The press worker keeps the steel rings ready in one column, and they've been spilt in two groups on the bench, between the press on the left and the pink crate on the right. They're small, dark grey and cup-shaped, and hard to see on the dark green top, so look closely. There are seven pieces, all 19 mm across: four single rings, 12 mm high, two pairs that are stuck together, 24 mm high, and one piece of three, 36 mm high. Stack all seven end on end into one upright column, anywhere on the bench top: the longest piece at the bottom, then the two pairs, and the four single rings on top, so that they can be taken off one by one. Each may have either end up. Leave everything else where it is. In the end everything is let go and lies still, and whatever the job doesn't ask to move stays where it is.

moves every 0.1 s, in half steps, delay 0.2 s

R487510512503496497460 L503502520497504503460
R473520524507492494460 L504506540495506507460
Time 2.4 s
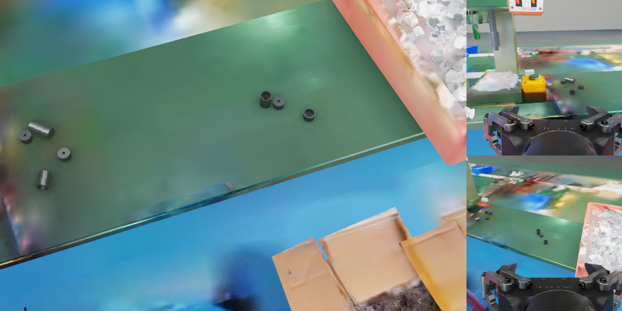C562 R586665333443556560573501568103e633638199 L422707305480529594598501521105e465682150

R456530534515480484460e531464540 L508504563486518518460e395530543
R447536542521472474460e538454556 L509510570478528528460e357530558
R444548538527460463471 L507500576471538542469
R443544540536452458484 L511508575461544549482
R447544542540448458495 L506498578462548552494
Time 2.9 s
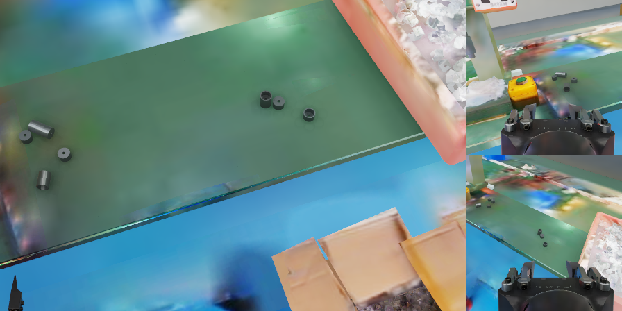C562 R578671341442557558559480578043e638633208 L423710318489540591598519503046e446687160

R447544542540446458500 L506500578462550552500
R449546542540448458500 L502504576459548555500
R448544544539448460500 L507514580448552555500e481524707
R449546542539446460500 L499508590445556564500e414466731
R451546543541446460500 L496504593446558567500e399424729
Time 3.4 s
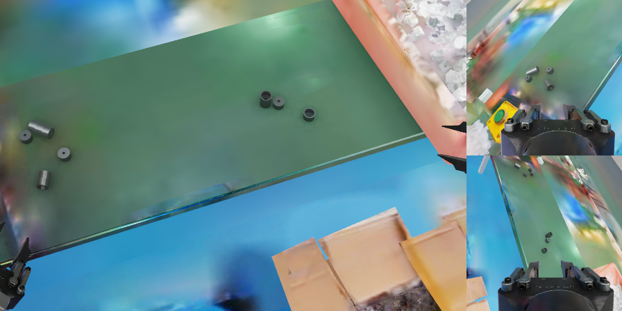C562 R562682354439560552496432573033e645625234 L427712336502568573569552450035e420688197

R449546542542446463500 L492500587453552561500e429406702
R450546540542446463500 L493506577457548556500
R452548541542446463500 L498506577457548554500
R451546543542446463500 L496508576457548554500
R453548544542446463500 L488506575459544555500
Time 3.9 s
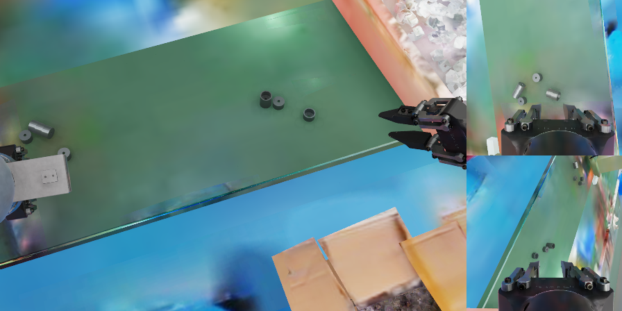C562 R549691364436561546446421530033e644617258 L429713356488590543510544411035e408673242

R453546544544444464500 L482506574462542554500
R455548545544444466500 L482508568468532543500
R455546545543446467500 L482514562476522534500e584436582
R454546546545446468500 L479518541486512520500e556452550
R454546546545444468500 L476512529494504510500
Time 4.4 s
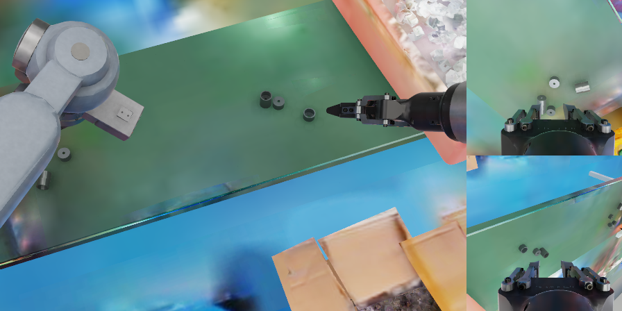C562 R535702376434565539425445464033e634609285 L431716374462590523461507408035e417646275

R454546546544446470500 L482508512
R455544549543448472500 L495504502
R457540543532460478500 Le498478506
R462536541524470483500 Le497472507
R476530529515482489500 L490494503
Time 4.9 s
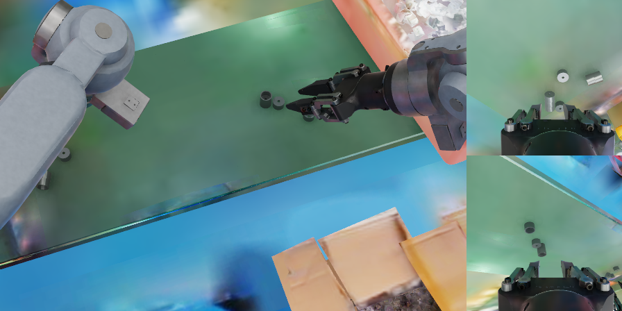C562 R521712387434567533446488416033e617607305 L429719379458588520458500409035e425640282

R484524519507492494500 L493496502
R494514509 L496498500
R499508502 L497498501e499488502
hold
L497498501
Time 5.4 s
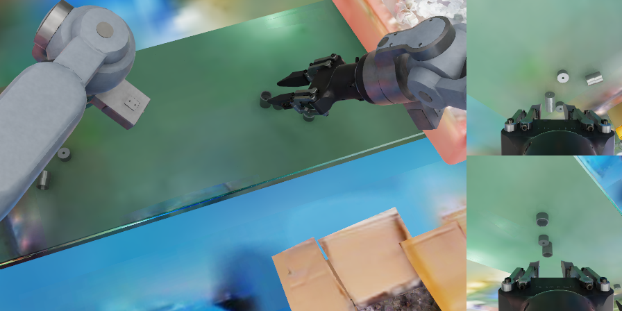C562 R516717393434568532456500410033e608608313 L429718379457588520457500409035e424637282

hold
hold
L493516508
L486532514500498500500
L484540507
L486538503
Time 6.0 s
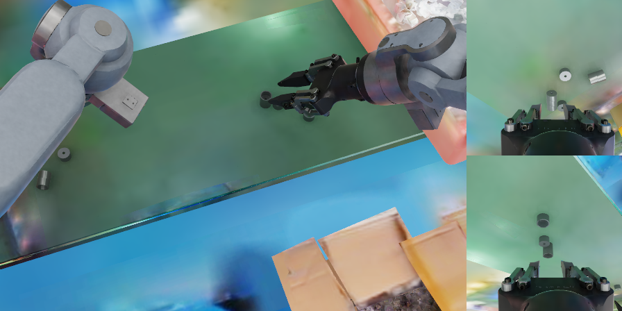C562 R516718393434568532456500410033e608609313 L428719381457588520458500409035e425636283

L491528501
L496522500e509494506
L500512500e505490504
L496498500
L500498500500500500477
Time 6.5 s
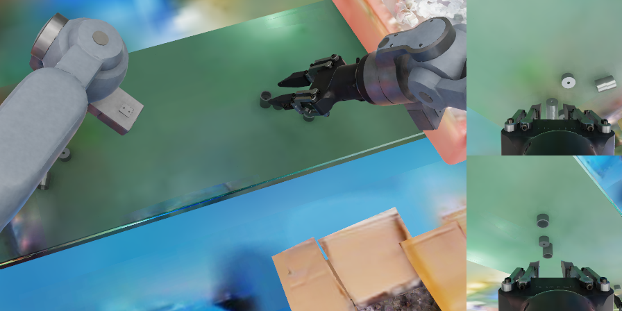C562 R516718393434568532456500410033e608609313 L426727382457588519458500409035e428638284

L500500500500500500477
L500500500500500500484
L500500500499500502494
L500500500499500502494
L500500500500500500494
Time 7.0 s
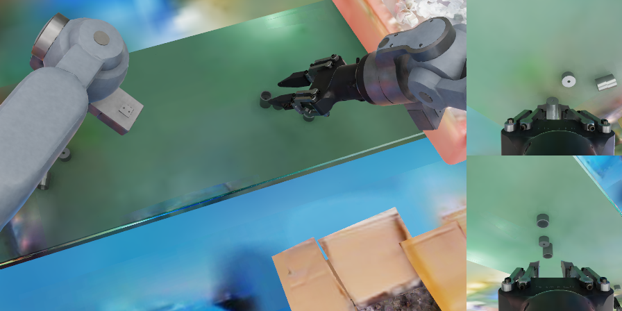C562 R516718393434568532456500410033e608609313 L425727382457588519458500409018e428637284

L500500500500500500504
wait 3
R513488501500504500500 L512484503
R526478504500508500500 L524466505501500498500
R540466507500524500500 L548458508509498488500
R542460508500534500500 L564460506515496478500
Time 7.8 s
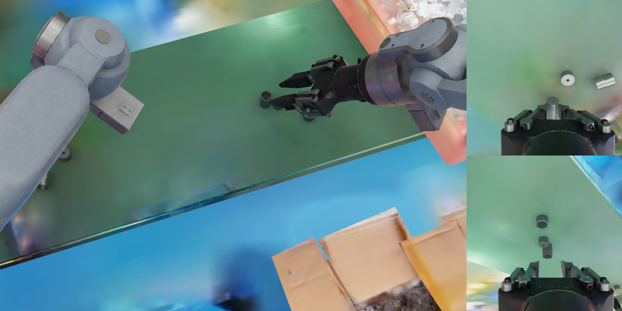C562 R518717392435569532455500411033e609608311 L426725382456588519459499409018e427637284

R537458498499544502500 L571470500523490462500
R537458499501552503500 L579474501530486450500e419506453
R528460494501542503500 L582484493528480440500e420528441
R524460494499532502500 L583488492527476436500
R522466500499520502500 L583492492523472430500
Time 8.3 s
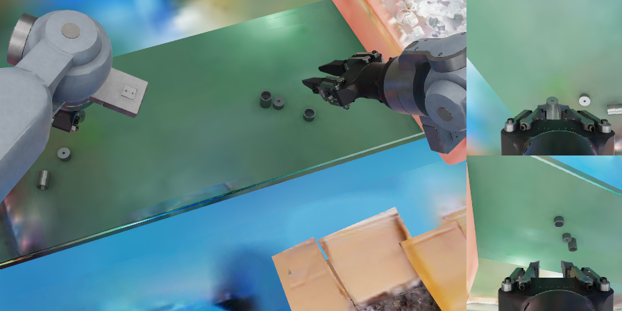C562 R531709395452569555425501434033e620605302 L441717383482593533474528408018e415637277

R515472500501508503500 L582496487518474427500
R510486502 L582496489512474425500
R504492501 L577500489506472425500
R499494502 L575502491499474425500
R497494501 L573504490493476424500
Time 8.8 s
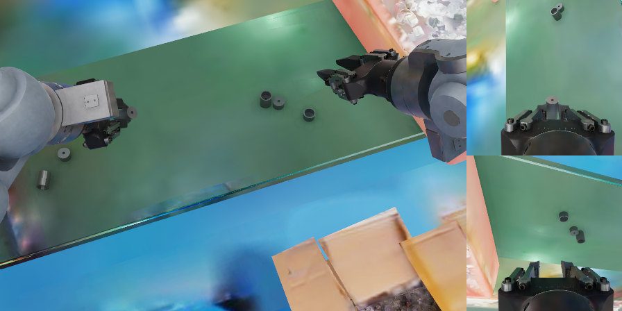C562 R535703395459568560417500444033e624605298 L462714382530581551524545414018e406656259

R499494502 L570508491489480429500
R499494502 L570512491487484435500e559574469
R499494502 L564518495487488450500e557558481
R499494502 L560526494489492463500
R499494502 L540528496493496480500
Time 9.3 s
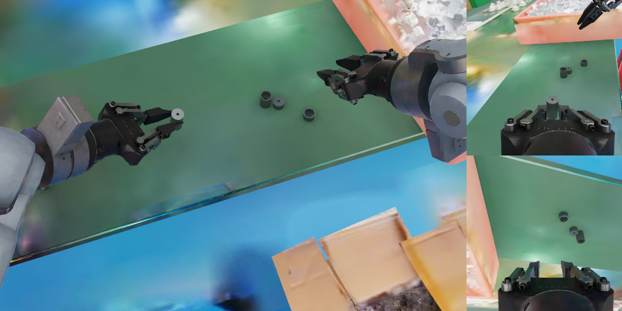C562 R535703395459568560417500444033e624605298 L481715380564554555559511420018e415675249

R497496501 L523530496497498492500
L509522499
L507518498
L502510501
L503506499
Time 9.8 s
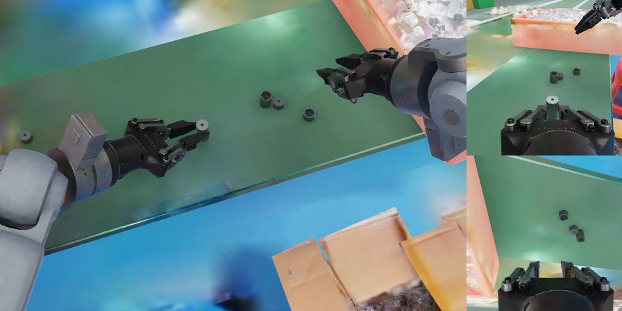C562 R535703395459568561417500444033e624605298 L489721379569547554562500421018e421681248

hold
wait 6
L500504500
L500508500
L500510500
L498508499
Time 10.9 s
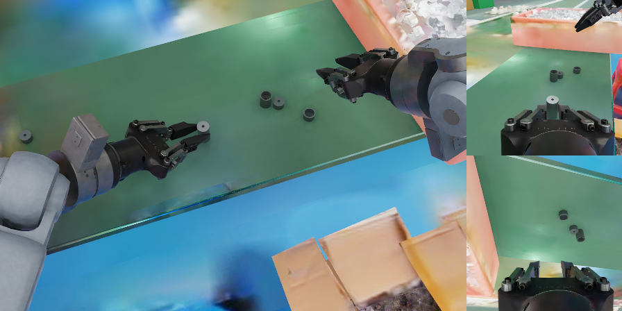C562 R535703395459568561417500444033e624605298 L489722379569547554562500421018e422681248

hold
hold
hold
hold
L500500500500500500516
L500500500500500500516
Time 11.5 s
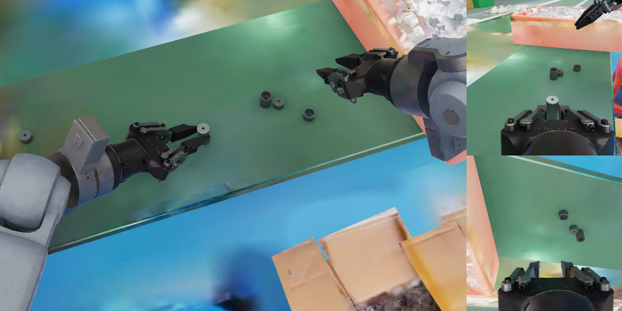C562 R535703395459568561417500444033e624605298 L489723379569547554562500421018e422681248

L500500500500500500512
hold
hold
hold
hold
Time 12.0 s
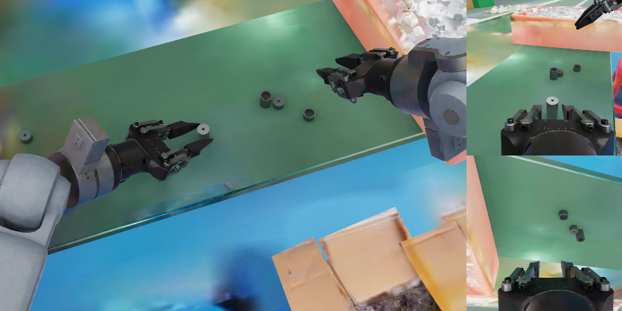C562 R535703395459568561417500444033e624605298 L489723379569547554562500421032e421681247

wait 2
L488488491
L475476482
L468466477
L470462478
L486476486
L495488496
hold
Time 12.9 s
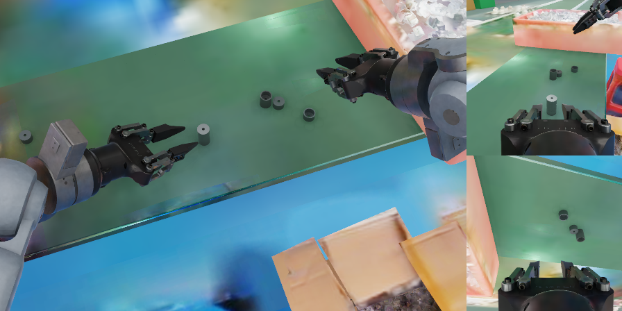C562 R535703395459568561417500444033e624605298 L484718375569547554562500421032e417681244

hold
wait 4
R486512499500496500500 L483500495502500505500
R469524497500492500500 L468500489505502509500
R444546489498476499500 L458500486515506521500
R430560486499462497500 L458502486524510531500
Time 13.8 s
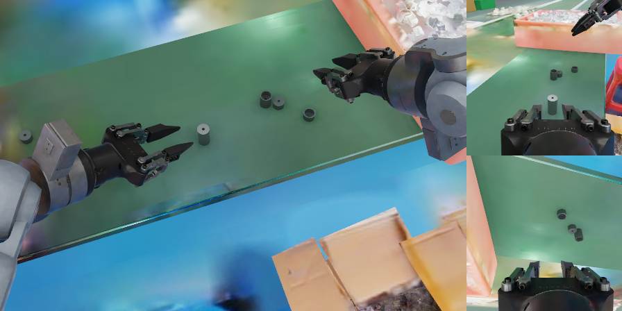C562 R533704395458568560418500443033e622605300 L481717374569548555562502421032e415680242

R445558493501460498500 L459498484532516545500
R460550497501464498500 L460498482536522555500
R480540507501478498500 L463488485539528560500
R486532508501490498500 L463488485537528564500
R498520506 L461490485532530566500
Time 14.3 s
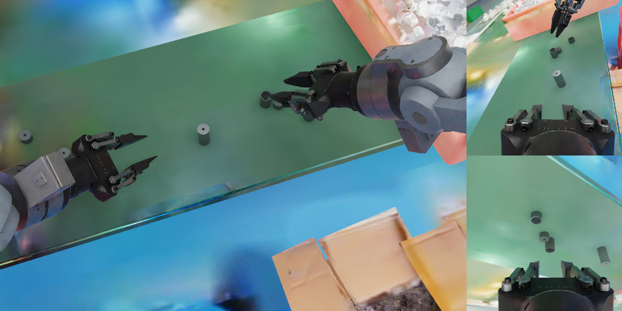C562 R517715392441568544440500420033e612607309 L468718370556558560542543420032e404674236

R502510501 L464490482528534565500
R504506500 L463488484524538565500
R503506497 L462492483519538566500
R503506497 L461490485516540564500e477458510
R503506497 L459492484511544565500e480460512
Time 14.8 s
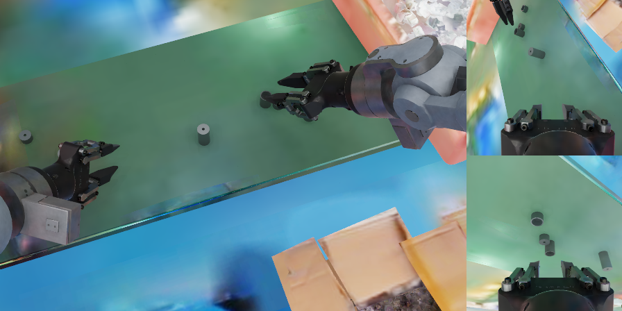C562 R515717394441568543442501419033e609608311 L456717366535569563481571432032e393662235

R503506497 L458492486508546563500
R501504498 L458492486506546562500
L456494485500550560500
L456494485496552561500
L451494489495550556500
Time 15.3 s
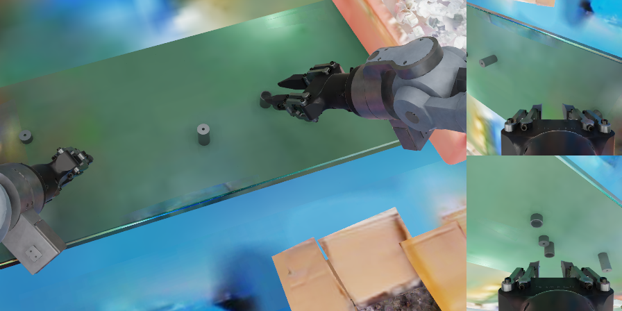C562 R516718393441568543442501418033e609608311 L445716361516580558421546459032e388651238

L451498487492550548500
L451502487491540535500
L448504490494528528500
L461512495496516516500e488450508
L477516499497508507500e491450512
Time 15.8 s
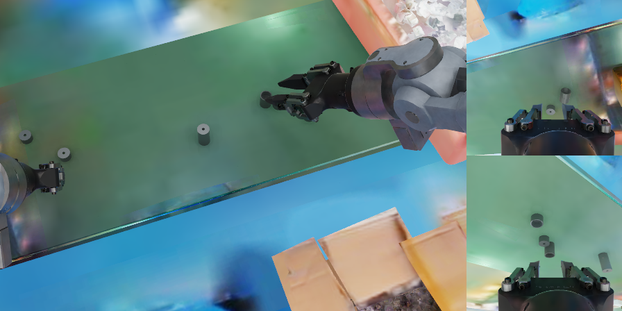C562 R516718393441568543442501418033e609608311 L434716357503587549400505498032e385641243

L480508501
L491502501
hold
hold
hold
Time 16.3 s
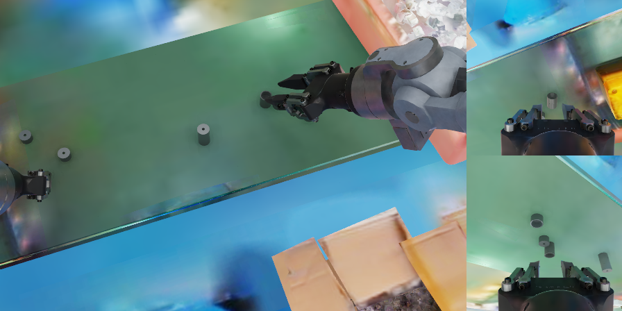C562 R516718393441568543442501418033e609609312 L430718356501588548400499504032e384634244

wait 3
R494516504
R487532510
R487534510
R489526513
R489516511
R491512507
R495504507
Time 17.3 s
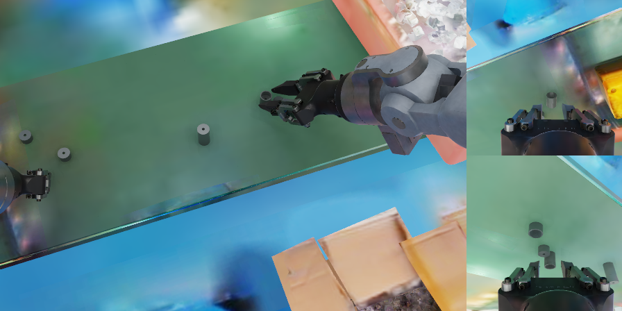C562 R513725395441569542442501418033e604612315 L430718356501588548400499504032e384634244

R499498504
R499494504499500502478
R497496503499500502478
R499496504500502500485
R497496501500500500493
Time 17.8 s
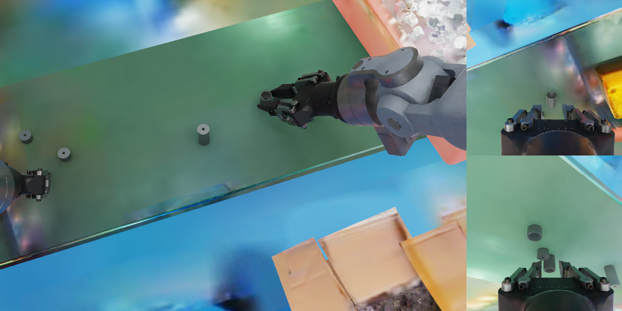C562 R512726395440569542443500418022e603613316 L430718356501588548400499504032e384634244

R497496501500500500493
R497496501500500500493
R499496502
R499496502
R499496502
R499496502
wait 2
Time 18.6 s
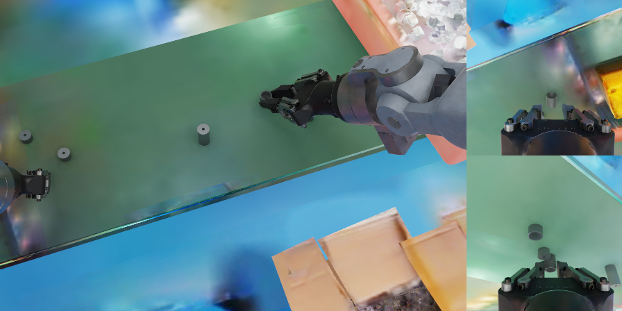C562 R512726395441569542442500418018e603612316 L430718356501588548400499504032e384634244

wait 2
R496480499
R494458498
R471432482
R451420466502496501490
R415436439501490503490
R400458426499490502490
R410494428497490501490
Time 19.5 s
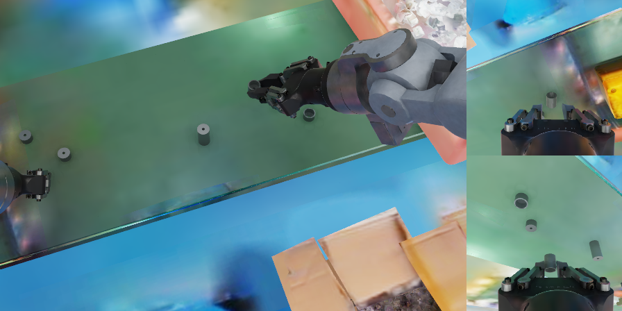C562 R505712391440568542443501418018e605606314 L430718356501588548400499504032e384634244

R429512446499492502490
R463530468
R481536477
R492528493
R497522497
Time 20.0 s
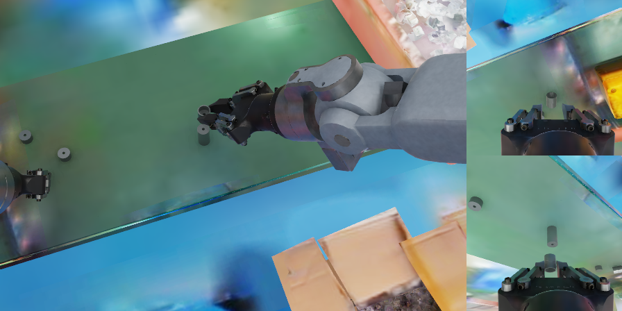C562 R489712379438568538448500415018e600605317 L430718356501588548400499504032e384634244

R500512500
R502508501
R502506501500500500504
R501504498500500500490
R501504498500500500493
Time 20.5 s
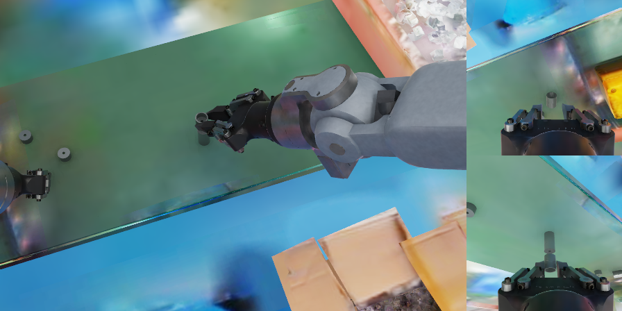C562 R488715378438568538448500415018e598607318 L430718356501588548400499504032e384634244

R501504498500500500493
R501504498500500500493
R501504498
R501504498
R501506498
R501504498
hold
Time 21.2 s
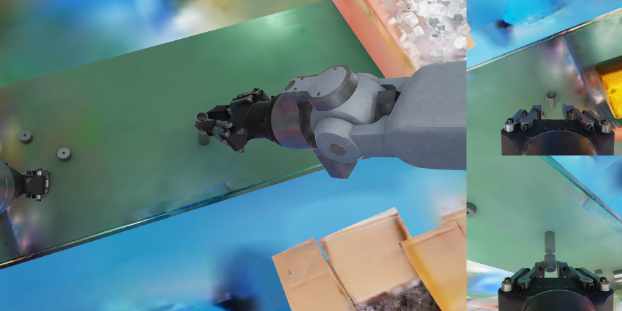C562 R488715379437568539448500415018e598607318 L430718356501588548400499504032e384634244

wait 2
R500506500
R502508501
R502510501
R502508501
R502504501
hold
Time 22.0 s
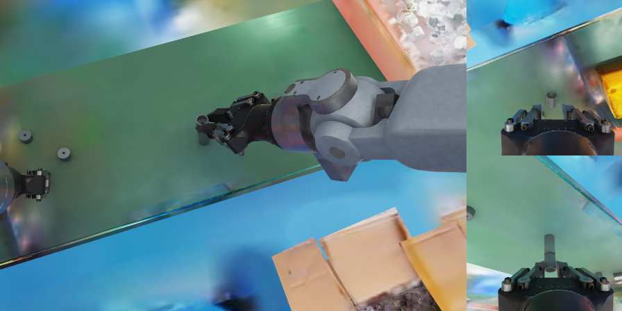C562 R488717378437568538448500415018e598608318 L430718356501588548400499504032e384634244

hold
hold
R502500501500500500515 L500516506
R500500500500500500515 L500532511
R500500500498500499512 L502542507
L500538506e506478522
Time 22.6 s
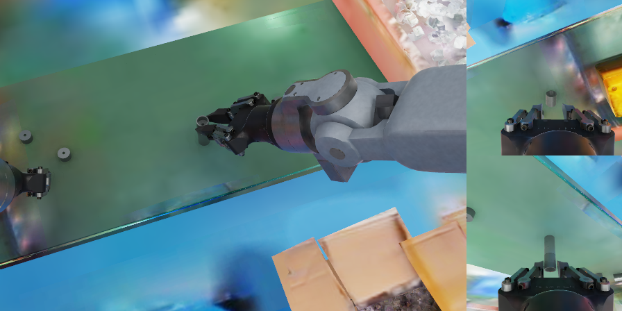C562 R488717378438568538448500415025e598608318 L430720358501588548400499504032e384634245

R509484495 L500526504e503466520
R518468488 L493512506
R526458484 L499506504
R524458482
R513474488 L501502498501500498479e500478506
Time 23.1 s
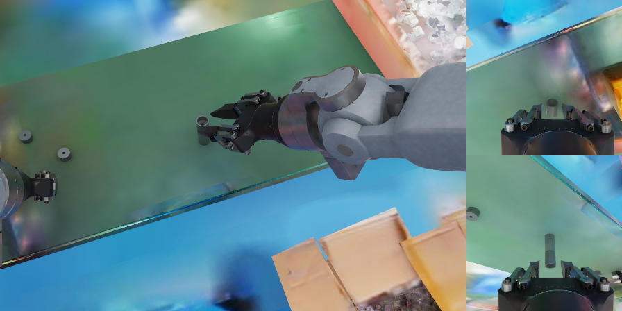C562 R491714377438569538448500415032e601606317 L430726359501588548400499504032e386632248

R502490494 L501502498501500498479e500478506
R500500496 L498498499499502502485
L502498501500502500494
L503500499500500500494
L500502500500500500494
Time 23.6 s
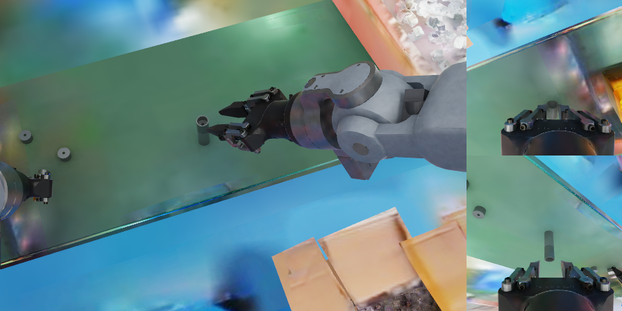C562 R493709375438568538448500415032e605603314 L430727359502588548400500504018e386629249

L501502498498500499504
hold
hold
hold
hold
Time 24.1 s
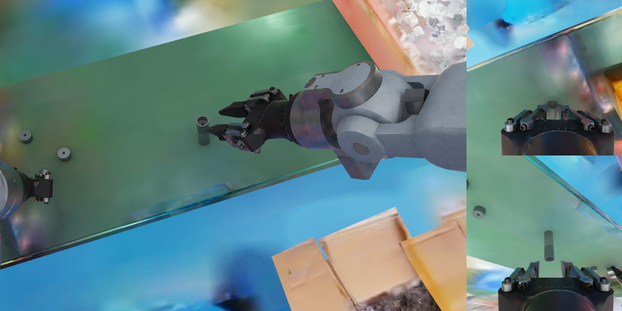C562 R493709375438568538448500415032e605604314 L430727359502588547400500504018e386629249

R516504508500502500500 L504480501
R531510519 L507460503501498498500
R561518537502510501500 L522444511504488489500
R580520548502516501500 L530442512505480481500e494474498
R595528548499522497500 L540448513507466466500e494486493
R595526552500524500500 L539452515507454455500
R575524544500522500500 L546464514502448445500
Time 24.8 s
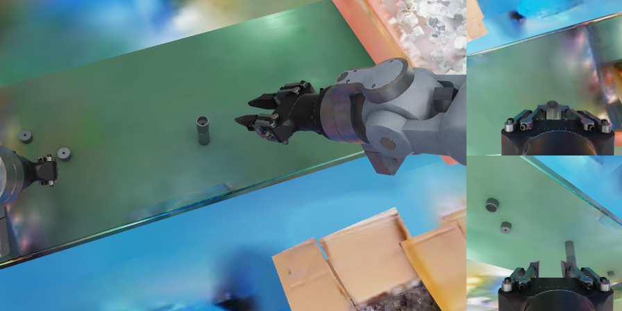C562 R506712382441568543441500419032e610605311 L435716361506587550401512492018e385626249

R559528536498518499500 L554470515500446440500
R527522525500510500500 L554476517498444439500
R514522520 L554482515494446438500
R503514510 L556486516491448436500
R500504504 L557486518489448435500e515568489
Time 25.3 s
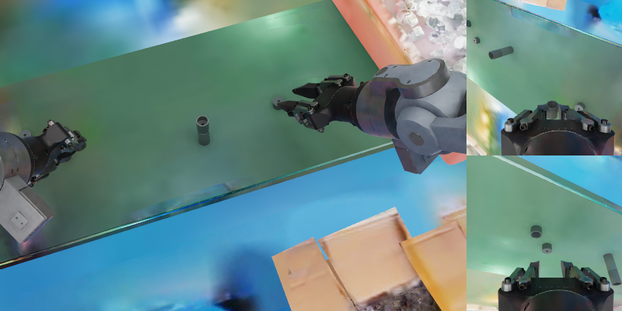C562 R521718391448569551431500428032e613607309 L448707366523578558436557449018e385633245

L559488519485450434500e521574491
L560492517484452431500
L557494520479454432500
L557496518477456433500
L556496522475458432500
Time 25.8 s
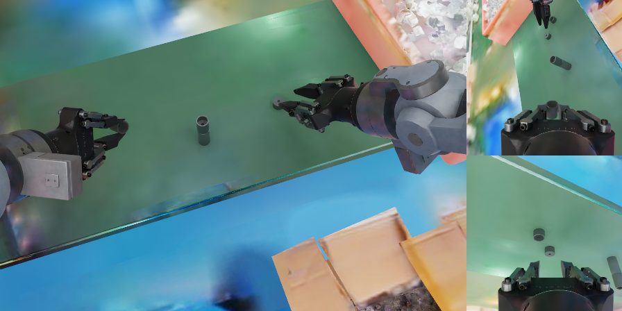C562 R521719392448569551430500428032e612608309 L463703371541567563507566425018e389649243

L557500520471460431500
L555506519472464435500
L555508519472468440500
L553516519475476454500
L550520520482482465500
